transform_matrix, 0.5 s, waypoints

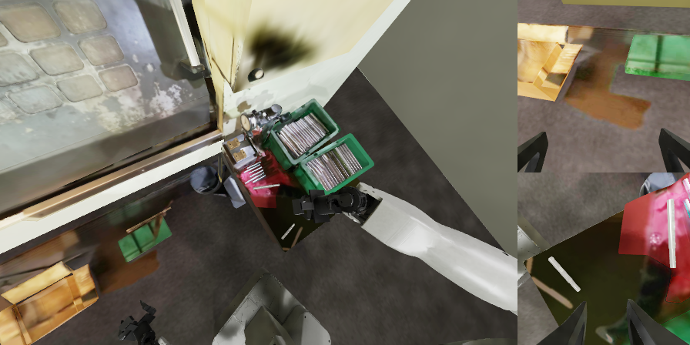R 423 -453 174, 21 23 -95, 74 -67 1, 32. L 606 300 -295, 80 11 -59, 2 -99 -16, 89. Base. Head -50 31. Camera 574 -213 788, 7 -35 -93, -72 -67 20
right matrix: 0.633 0.744 0.215 0.423 0.707 -0.669 0.231 -0.453 0.315 0.006 -0.949 0.174; gripper: 0.032
left matrix: 0.596 0.025 0.803 0.606 -0.113 -0.987 0.114 0.300 0.795 -0.159 -0.585 -0.295; gripper: 0.089
base: 0.000 0.000 0.000
head: -0.876 0.549

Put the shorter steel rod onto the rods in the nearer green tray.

right matrix: 0.182 0.981 0.064 0.381 0.935 -0.193 0.299 -0.423 0.305 0.005 -0.952 0.143
left matrix: 0.596 0.025 0.802 0.606 -0.113 -0.987 0.115 0.300 0.795 -0.159 -0.586 -0.295
